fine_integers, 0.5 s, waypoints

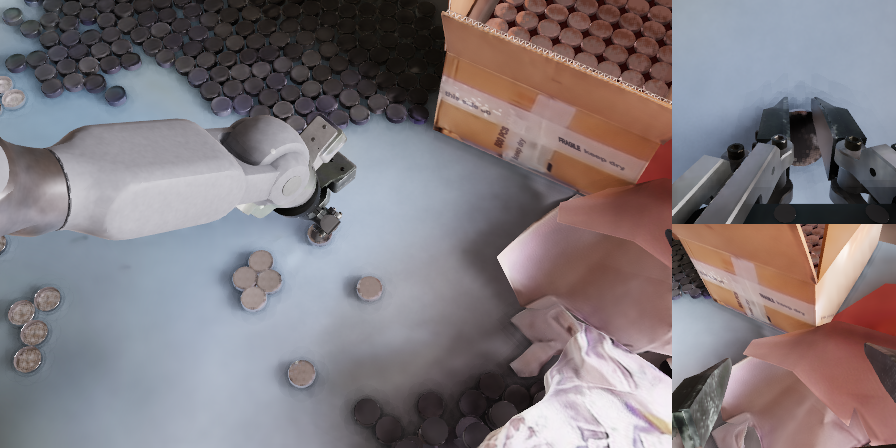R 532 -321 265, 77 24 -60, 30 -96 0, 88. L 601 106 7, 27 -19 -94, -58 -81 0, 16. Camera 114 13 957, 46 8 -89, 17 -99 0
53201,-32145,26496,-26661,-4052,-13370,8820,60128,10574,714,28561,-9170,4926,1626

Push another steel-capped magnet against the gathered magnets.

53201,-32144,26496,-26661,-4052,-13370,8820,56359,13521,717,28946,-9302,4005,1520
